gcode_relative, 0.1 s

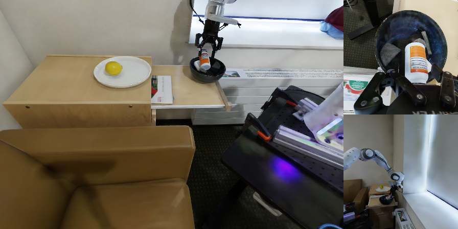R 568 -101 93, -27 36 -89, 55 82 16, 66. Camera 102 619 503, 48 -51 -71, -68 -73 6

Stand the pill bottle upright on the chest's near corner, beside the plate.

G91 G1 X-0.2 Y0.3 Z-0.6 A0.0 B0.0 C0.0 S67.0
